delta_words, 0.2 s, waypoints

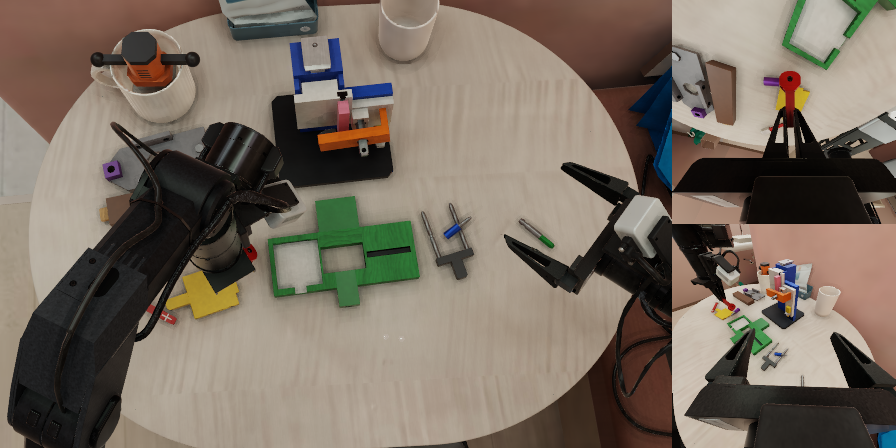R 224 736 215, -76 20 62, 63 1 78, 96. L -133 827 179, -5 100 0, 53 3 -85, 10. Camera 910, 0 97 26, 100 0 0

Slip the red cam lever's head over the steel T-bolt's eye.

R left 1 near 1 tipaway 0 open 1 L right 45 up 9 away 9 tipaway 10 ccw 11 tipleft 3 close 10
